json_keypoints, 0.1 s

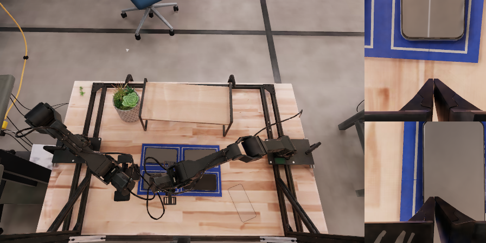R -160 79 37, -1 36 -93, 100 3 0, 0. L -140 227 44, 1 -26 -97, -100 -4 0, 0. Camera -308 11 1028, 42 -1 -91, 0 -100 1
{"right": {"points": [-158.3, 36.5, 149.4, -169.7, 78.9, 37.3, -149.7, 79.5, 37.3]}, "left": {"points": [-140.4, 257.9, 160.1, -149.7, 226.6, 44.2, -129.7, 227.4, 44.1]}}

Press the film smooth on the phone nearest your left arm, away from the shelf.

{"right": {"points": [-158.3, 57.3, 147.1, -170.0, 101.1, 35.5, -150.0, 101.7, 35.4]}, "left": {"points": [-140.5, 257.8, 160.1, -149.7, 226.6, 44.2, -129.7, 227.4, 44.1]}}
